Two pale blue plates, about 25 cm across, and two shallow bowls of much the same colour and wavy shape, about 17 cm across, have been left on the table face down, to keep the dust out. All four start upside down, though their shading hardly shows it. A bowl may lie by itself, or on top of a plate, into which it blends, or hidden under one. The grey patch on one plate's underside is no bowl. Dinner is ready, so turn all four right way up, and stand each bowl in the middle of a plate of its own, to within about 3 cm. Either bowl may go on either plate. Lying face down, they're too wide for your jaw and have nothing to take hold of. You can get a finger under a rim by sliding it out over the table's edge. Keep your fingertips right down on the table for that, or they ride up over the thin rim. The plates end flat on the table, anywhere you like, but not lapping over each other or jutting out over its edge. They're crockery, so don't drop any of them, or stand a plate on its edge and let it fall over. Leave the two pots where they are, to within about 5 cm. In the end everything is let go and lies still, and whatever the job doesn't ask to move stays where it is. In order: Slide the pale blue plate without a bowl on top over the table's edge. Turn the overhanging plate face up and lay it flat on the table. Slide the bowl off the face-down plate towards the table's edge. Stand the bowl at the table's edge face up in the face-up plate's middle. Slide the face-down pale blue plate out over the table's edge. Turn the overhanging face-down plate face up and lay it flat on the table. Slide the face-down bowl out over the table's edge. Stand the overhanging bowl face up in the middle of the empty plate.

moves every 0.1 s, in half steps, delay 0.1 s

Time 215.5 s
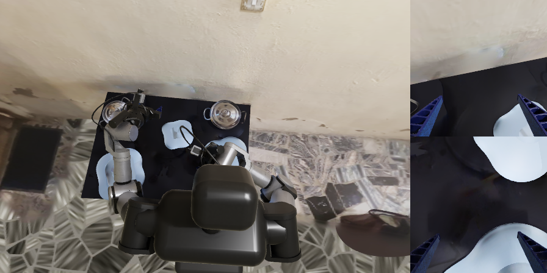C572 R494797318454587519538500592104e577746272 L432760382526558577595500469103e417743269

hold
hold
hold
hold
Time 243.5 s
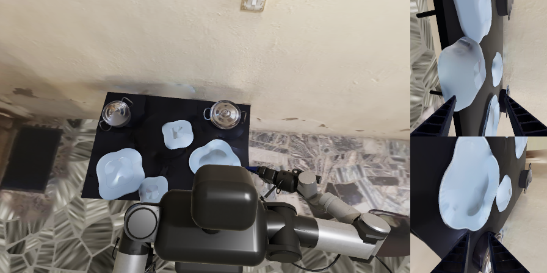C572 R551778301423556529447417520026e629694232 L433792246490538592501408538067e439699177

L519520477502500490500
L507508492
hold
hold
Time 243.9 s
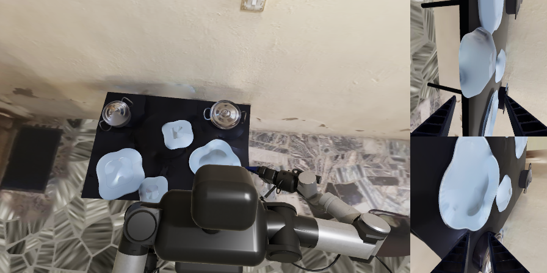C572 R551778301423556529447417520026e629694232 L435795244492538592497407538067e438704178

hold
L502516507506500500500
L502532511513500501500
L503544520517500500500
L501548524516500502500
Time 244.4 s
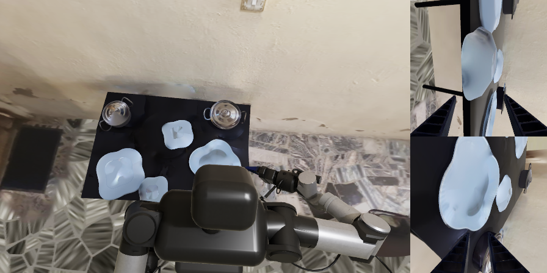C572 R551778301423556529447417520026e629694232 L435800246491530595498405530067e439712181

L500536534512500502500
L495522541
L492508542e479514511
L493502540e477506509
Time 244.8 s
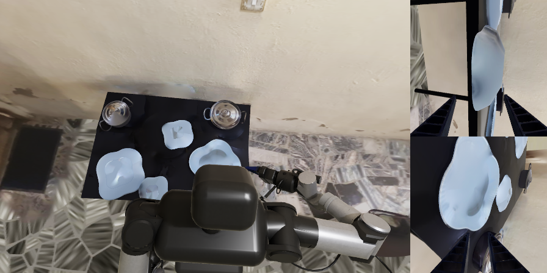C572 R551778301423556529447417520026e629694232 L434805254490525596499403525067e438722186

L502500529
L500500523
L496500522
L496498522
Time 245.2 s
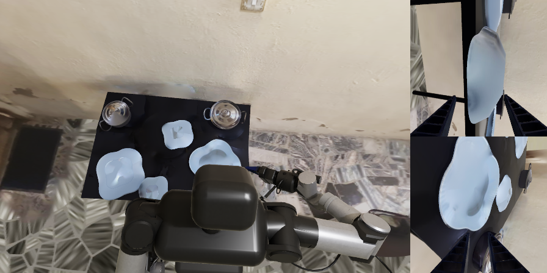C572 R551778301423556529447417520026e629694232 L435806259491525596498403525067e436723186

L495498518
L496500516
L494500515e485504507
L494500515e482504508
